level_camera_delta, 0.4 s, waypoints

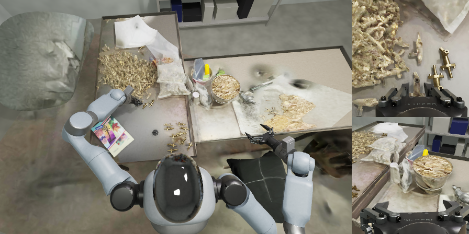R 424 959 311, -37 58 73, 89 -1 46, 103. L -284 1202 601, 28 91 32, 75 0 -67, 29. Camera 1219, -1 93 37, 100 1 0

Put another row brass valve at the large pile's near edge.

L513464493500500500501
